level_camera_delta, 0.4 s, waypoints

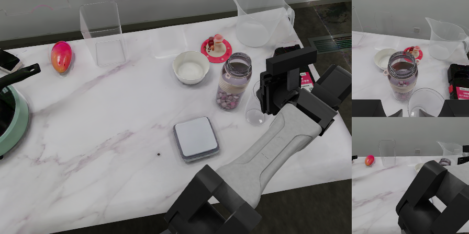R 218 607 368, -24 52 82, 95 -5 31, 26. Camera 804, 0 89 45, 100 0 0

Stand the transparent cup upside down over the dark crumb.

R494532518493502505499
